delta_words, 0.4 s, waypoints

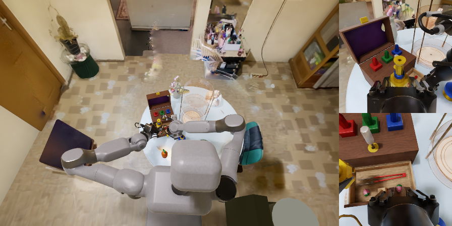R 20 1303 555, -10 94 32, 98 4 17, 23. L -72 1198 560, 37 62 69, 88 0 -48, 43. Camera 1331, 0 88 48, 100 0 0

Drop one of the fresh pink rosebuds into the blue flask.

R right 1 up 1 tipaway 0 close 14 L right 0 tipaway 0 close 43
